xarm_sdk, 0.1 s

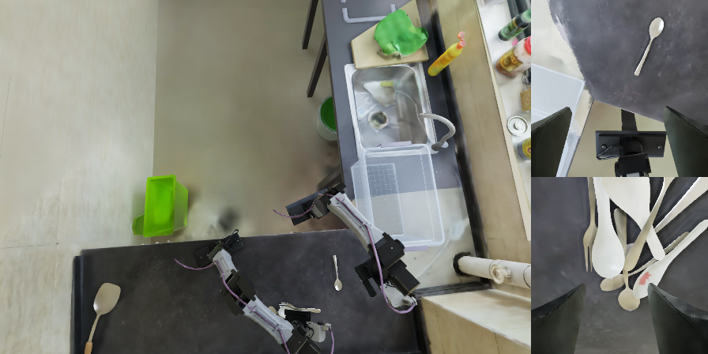R 372 -62 85, 9 15 -98, 88 -47 1, 60. L 278 280 296, 47 0 -88, 3 -100 1, 87. Camera -5 -1 1348, -16 7 -99, 41 91 0
right.set_servo_cartesian([371.7, -62.3, 84.9, 179.3, -10.3, 62.3])
right.set_gripper_position(583)
left.set_servo_cartesian([277.8, 280.0, 296.3, 179.4, -28.2, 1.8])
left.set_gripper_position(850)

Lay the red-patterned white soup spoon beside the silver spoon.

right.set_servo_cartesian([378.5, -97.5, 94.7, 179.6, -9.0, 47.8])
right.set_gripper_position(590)
left.set_servo_cartesian([277.8, 280.0, 296.5, 179.4, -28.2, 1.8])
